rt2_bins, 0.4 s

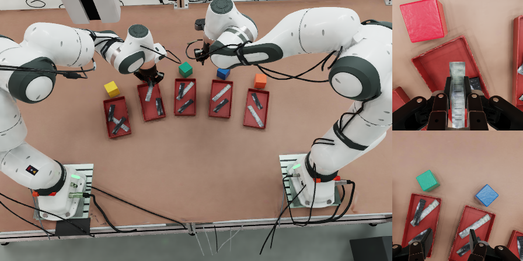R 440 -117 215, 15 5 -99, 12 -99 -4, 57. L 431 149 85, 2 2 -100, -22 -97 -2, 19. Camera -308 -25 1214, 40 -2 -92, -5 -100 0

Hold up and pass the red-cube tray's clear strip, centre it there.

0 92 187 123 135 81 157 87 140 134 162 127 128 186 255
